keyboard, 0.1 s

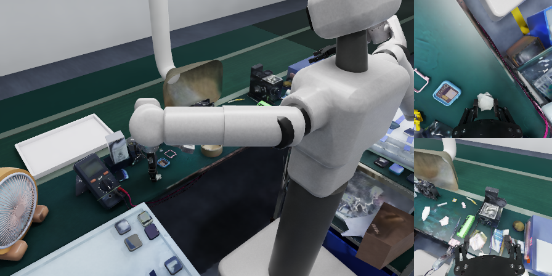R 462 569 1255, -71 58 39, 48 0 87, 70. L -194 834 808, -1 100 1, 6 1 -100, 31. Camera 847, 0 63 78, 100 0 0

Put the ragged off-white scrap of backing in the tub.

L> a1 x31
